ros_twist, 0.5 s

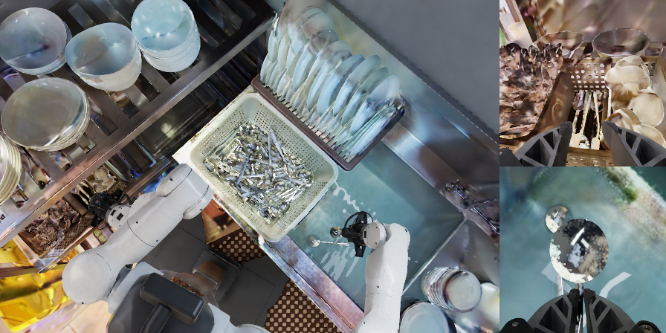R 412 -403 139, -4 19 -98, 94 34 2, 6. L 113 463 184, 2 84 -55, 99 -10 -13, 27. Camera 233 -88 1367, 19 9 -98, 45 -89 0

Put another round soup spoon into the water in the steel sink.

right_twist: {linear: {x: 0.001, y: 0.001, z: -0.189}, angular: {x: 0.00, y: 0.00, z: 0.00}}
right_gripper: {position: 0.000}
left_twist: {linear: {x: 0.146, y: -0.203, z: 0.074}, angular: {x: -0.17, y: 0.03, z: -0.05}}
left_gripper: {position: 0.038}
